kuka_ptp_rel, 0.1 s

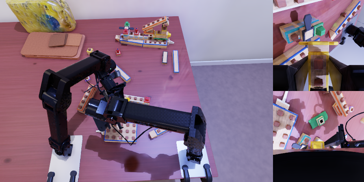R joints 76 107 96 -62 27 -45, 173 77 157, 50 15 -85, 75 42 52, 48. L joints -28 116 88 -84 48 -2, 217 48 120, -55 -54 -64, -5 -74 67, 31. Camera -110 -43 851, 47 2 -88, 4 -100 0

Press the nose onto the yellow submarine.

R: PTP_REL {A1 -0.03, A2 -0.08, A3 -0.17, A4 0.11, A5 -0.01, A6 -0.03}
R: GRIP(49.7)
L: GRIP(0.0)
